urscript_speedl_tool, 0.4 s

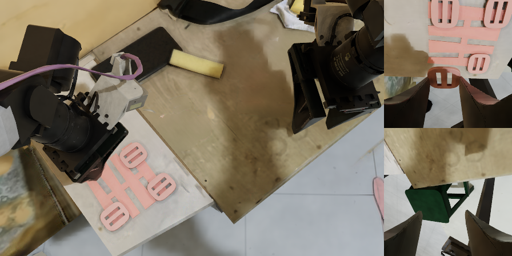R 121 582 269, -41 91 7, 89 38 26, 56. L -215 626 230, 21 97 15, 67 -3 -74, 37. Camera 708, -8 91 41, 100 9 0

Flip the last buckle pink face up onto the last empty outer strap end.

speedl(in_tool([-0.041, 0.057, 0.008, -0.44, 0.01, -0.21]), a=5) # right
rq_move(91) # right
speedl(in_tool([-0.009, -0.006, 0.017, -0.01, -0.49, 0.25]), a=5) # left
rq_move(166) # left
